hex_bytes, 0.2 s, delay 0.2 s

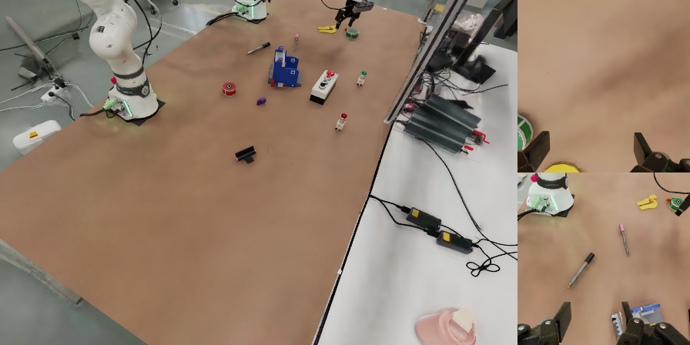R 49 512 1284, 24 80 55, 95 -8 -30, 59. L 521 757 1599, -10 99 7, -87 -5 -48, 88. Camera 863, 5 80 60, 100 -6 0

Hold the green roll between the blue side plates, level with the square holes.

8037FE80480080080053E7CC69A85580678578A014
